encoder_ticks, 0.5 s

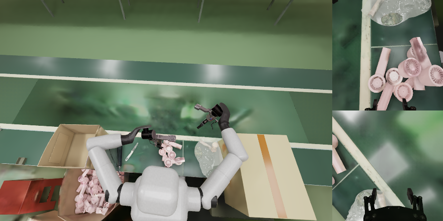R joints 90 43 -105 -55 39 48 73, 505 -305 136, -7 28 -96, 73 -64 -24, 71. L joints -85 40 96 -113 -50 58 -34, 329 16 144, 0 -34 -94, -100 4 -1, 58. Camera 72 -28 1256, 44 2 -90, 5 -100 0
3068,2537,857,1426,2486,2590,2882,71,1080,2506,3144,767,1476,2704,1664,58

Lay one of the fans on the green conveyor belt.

3068,2537,857,1426,2486,2590,2882,71,1036,2269,3256,946,1503,2642,1612,57
